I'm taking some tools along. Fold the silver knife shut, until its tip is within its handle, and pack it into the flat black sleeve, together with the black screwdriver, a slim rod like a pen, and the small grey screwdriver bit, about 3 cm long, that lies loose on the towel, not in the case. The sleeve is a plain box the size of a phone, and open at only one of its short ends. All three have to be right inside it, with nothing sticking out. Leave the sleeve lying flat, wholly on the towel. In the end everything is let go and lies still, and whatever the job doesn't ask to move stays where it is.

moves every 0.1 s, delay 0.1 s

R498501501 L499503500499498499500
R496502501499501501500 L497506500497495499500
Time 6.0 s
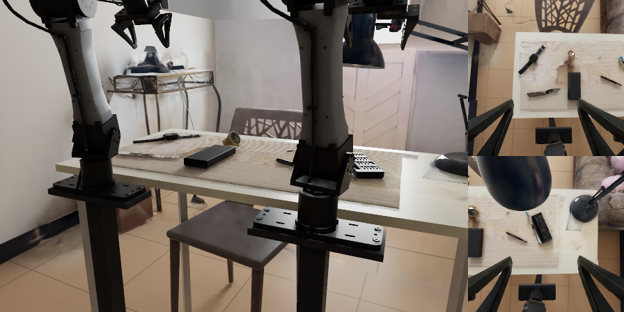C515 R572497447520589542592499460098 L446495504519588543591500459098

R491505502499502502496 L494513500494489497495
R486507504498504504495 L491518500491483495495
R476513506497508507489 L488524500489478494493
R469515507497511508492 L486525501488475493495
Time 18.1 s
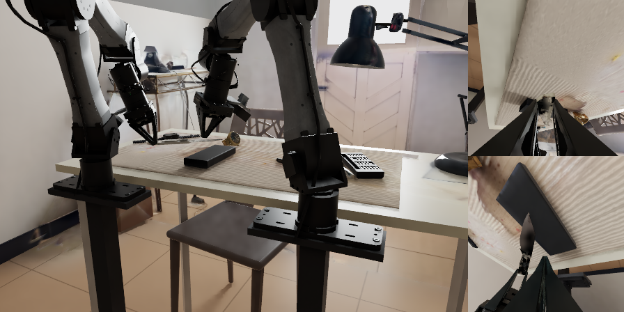C515 R481550480473596511544522413000 L448555484534594503488501599025

R501505501
R501511502500499499500
R501518504
R502524505500498499500
R503522509499498499500
R504518513498498499500
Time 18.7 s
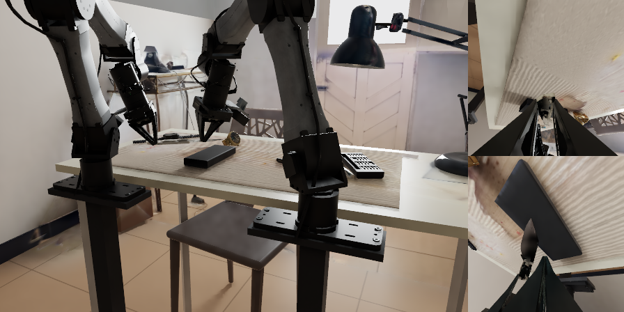C515 R480554482473596511544522413000 L448555484534594503488501599025

R503510517497497499500
R503502521498498499500
R502498521
R500499518497499499500
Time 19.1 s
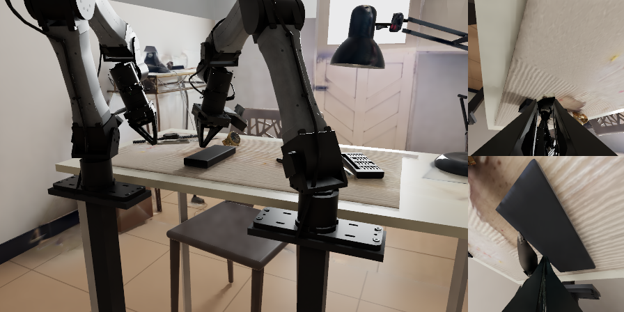C515 R479558488474596509545520413000 L448555484534594504488500599025

R495500517496499499500
R491500518497499499500 L500500498
R487500514 L501500498
R483500509 L501500498
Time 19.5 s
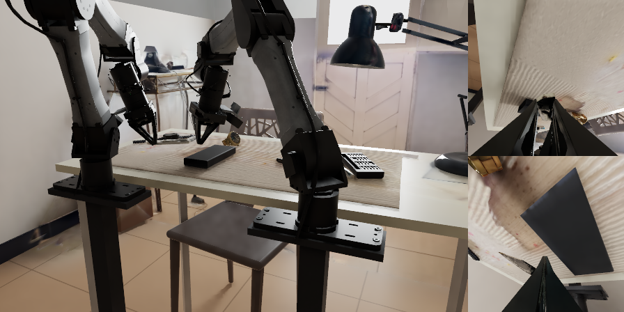C515 R476558496475597507545518413000 L447555484533594504487500599025

R481501504497500499500
R476502499497500499500
R475502493496500499500
R476502491497500499500
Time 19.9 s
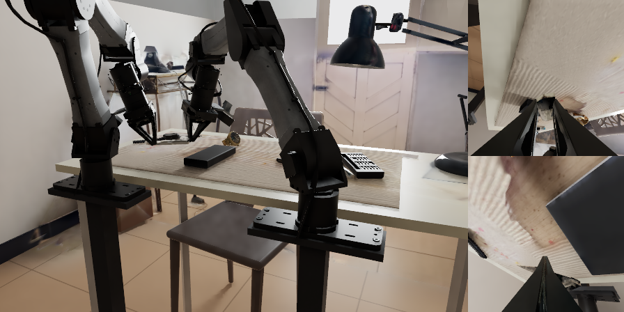C515 R468557500474596508546520413000 L447555484533594503488501599025

R480502490
R483502489498500500500 L501500502
R486503487 L501500502
R488504486 L501500502
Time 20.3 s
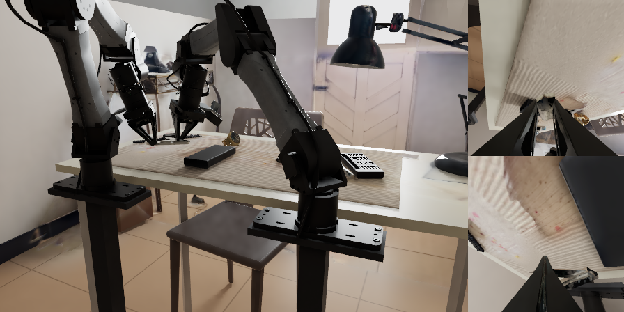C515 R462557499473596507546520413000 L447555484533594503488501599025

R493504487497500499500
R498503489497500498500
R503497495
R506493499
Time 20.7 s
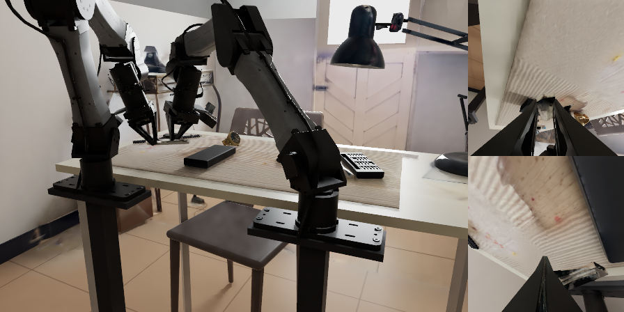C515 R459557496473596507546519413000 L448555484534594503488501599025

R509488503
R512488504497500498500
R517490502497497496514 L496504499500499500490
R522492500497495495507 L492507499499498500490
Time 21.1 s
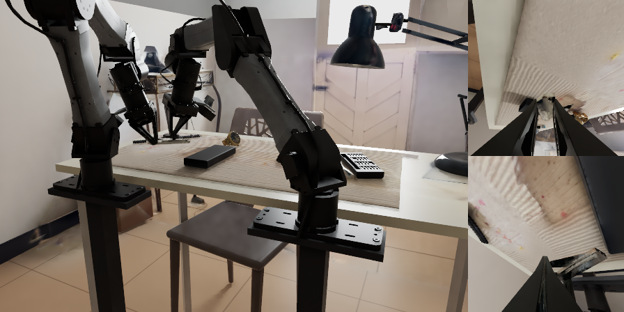C515 R458552499472596509546521414002 L448555484534594504488500599025

R531499495499488491517 L488512499499497500490
R535504492501482488512 L485515498499496501490
R538507488503478485525 L484518499499496501490
R539502485504477485517 L484518500500496501490
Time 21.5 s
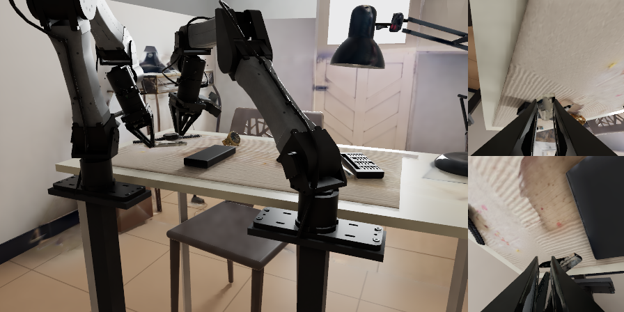C515 R464553498478597505556517419024 L445558485534594505486500599025

R539492487507476486525 L484518501501496501490
R537484492510476489517 L486516501501497501490
R528483498509482492509 L490512501
R526488499508483492520 L493510501
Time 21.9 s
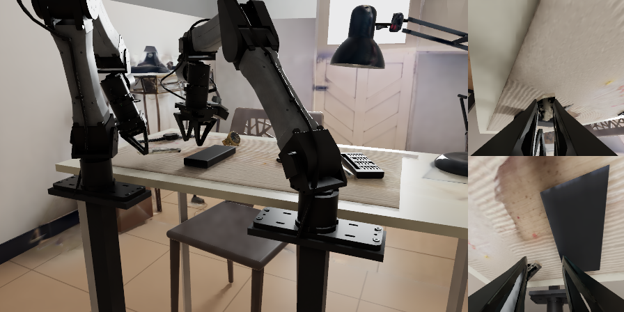C515 R473556492490599502574509433053 L441562485534594507481499598025

R524493499507484492520 L495509499
R525496495505485491510 L495509497
R520492498505489494500 L496508497
R517490500505491495526 L497507496
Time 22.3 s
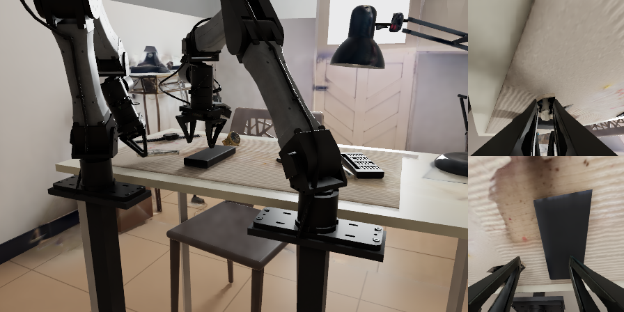C515 R478558491496600504583505444073 L440564486534594509482498598025

R515491499504492496526 L497507495497499500490
R516492497503493495513 L497507494497498500490
R516493496502493495500 L497508494497498500490
R516493496502493495500 L498507494497499500490
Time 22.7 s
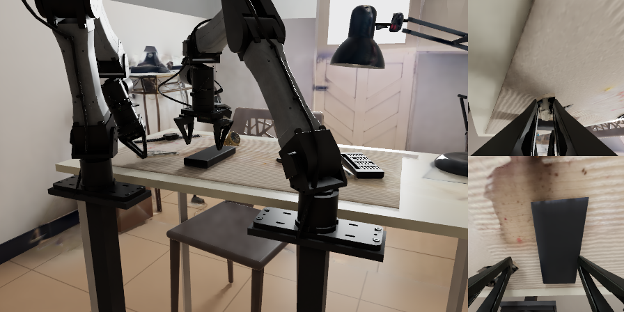C515 R480559490499600505587503450098 L440565486534594508482498598025

R515493496503493495500 L498507494497499500490
R513491497503495496500 L497506494497499500490
R511489499503497498500 L497505494
R509487500503498499500 L498505495
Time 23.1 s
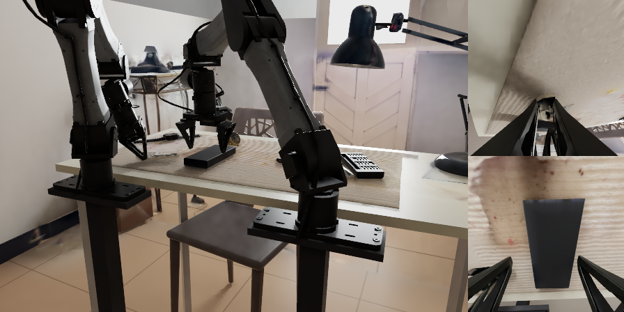C515 R482561489502600505589500455098 L440565485534594508482499598025

R509487499503498499500 L498505495
R509487498502498499500 L498505495
R509487498 L498504494
R508489500 L498503495
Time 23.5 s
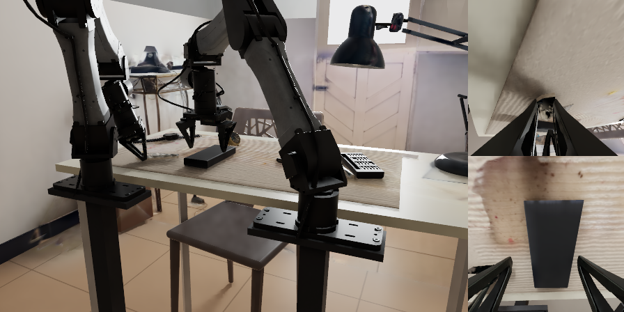C515 R482560489502600506590501456098 L440566485534594507481499598025

R506494499 L499502497
R505500498 L499501498
R502503497 L500501498
R501503497
